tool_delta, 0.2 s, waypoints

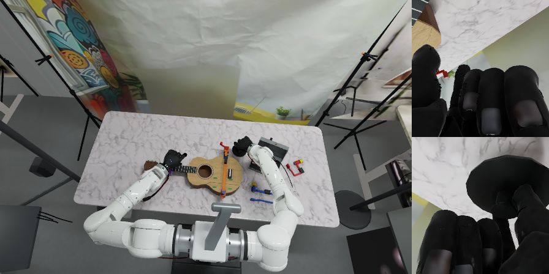R 220 1325 670, -44 89 -7, 22 2 -98, 21, tips 21 -138 207, 32 -152 190, 12 -122 113, 25 -126 115, 25 -115 98. L -146 1254 564, 43 88 18, 31 -34 89, 34, tips -18 146 191, -6 179 196, -9 130 109, -4 126 98, 9 126 85. Camera 1416, 0 87 50, 100 0 0

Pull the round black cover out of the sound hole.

R522497517502500504479t500500500i500500500 L500500500500500500503t500500500i500500500r500500500
